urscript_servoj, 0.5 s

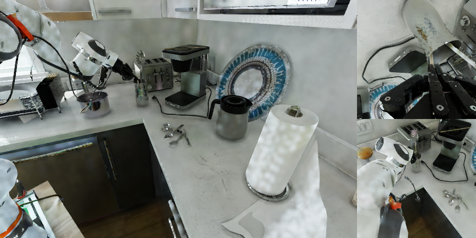R joints 41 21 -15 -98 -48 145 110, 722 297 193, 70 -19 -69, 58 72 39, 4. Camera 147 -557 527, 63 57 -53, 66 -75 -1
servoj([0.7108, 0.3672, -0.2586, -1.7042, -0.8358, 2.5316, 1.9146])
rq_move(242)

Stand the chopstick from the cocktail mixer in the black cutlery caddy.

servoj([0.7045, 0.3159, -0.2416, -1.7106, -0.8152, 2.4951, 1.8748])
rq_move(254)
